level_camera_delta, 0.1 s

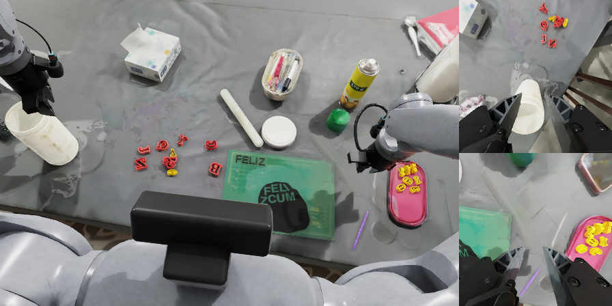R 353 797 324, 0 100 1, 100 0 2, 29. L -409 635 414, 0 100 0, 28 0 -96, 39. Camera 864, 0 90 43, 100 0 0

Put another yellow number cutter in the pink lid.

R430503508499494500499 L500500500500500500499
